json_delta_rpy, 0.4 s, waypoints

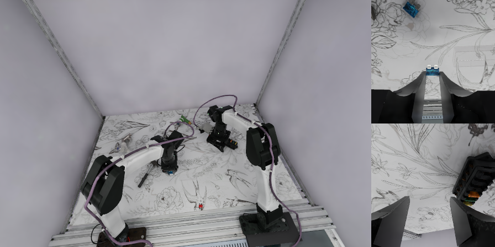R 380 -217 67, -1 0 -100, 83 -55 -1, 61. L 255 85 67, 16 -3 -99, -4 -100 2, 18. Camera -93 21 824, 66 -4 -75, -9 -100 -3

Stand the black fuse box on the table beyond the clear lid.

{"right": {"position": {"x": 55.4, "y": -58.4, "z": 2.4}, "rotation": {"roll": 8.3, "pitch": -5.2, "yaw": -7.8}, "grip": 0.76}, "left": {"position": {"x": -10.4, "y": -60.2, "z": -16.8}, "rotation": {"roll": 1.9, "pitch": 0.9, "yaw": 1.7}, "grip": 0.00}}
